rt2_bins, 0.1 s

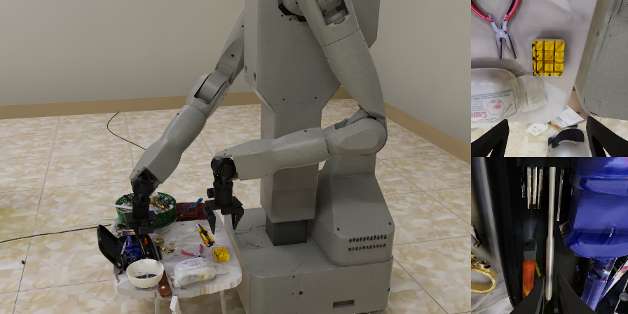R 516 -13 25, 7 -6 -100, 99 13 6, 11. L 259 159 126, 0 0 -100, -99 -16 0, 69. Base. Camera 554 1694 937, -20 -92 -34, -98 21 0

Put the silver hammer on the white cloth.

0 128 128 127 128 128 128 221 128 128 128 128 128 128 56 128 128 128
